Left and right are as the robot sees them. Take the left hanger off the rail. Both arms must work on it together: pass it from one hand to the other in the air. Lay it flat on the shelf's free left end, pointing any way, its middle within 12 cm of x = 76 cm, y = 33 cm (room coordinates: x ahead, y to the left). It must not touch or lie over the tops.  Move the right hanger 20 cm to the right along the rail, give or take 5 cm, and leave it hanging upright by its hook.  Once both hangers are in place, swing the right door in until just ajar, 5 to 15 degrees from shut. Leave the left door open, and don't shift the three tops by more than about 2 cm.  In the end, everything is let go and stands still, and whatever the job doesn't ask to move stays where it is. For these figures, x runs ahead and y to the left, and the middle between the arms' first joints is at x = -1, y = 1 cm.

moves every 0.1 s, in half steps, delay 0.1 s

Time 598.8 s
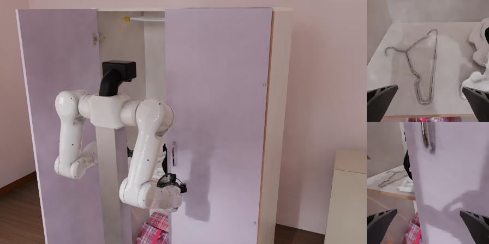C517 R487713670501518598600509497077e458659546 L427704741540553575588500452077e376665619

hold
hold
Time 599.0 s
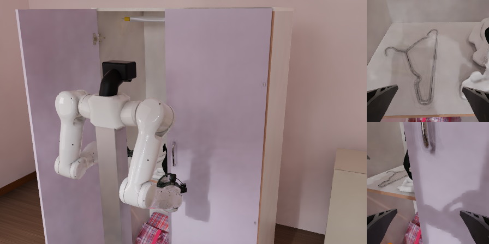C517 R487713670501518598600509497077e458659546 L427704741540553575588500452077e376665619

done
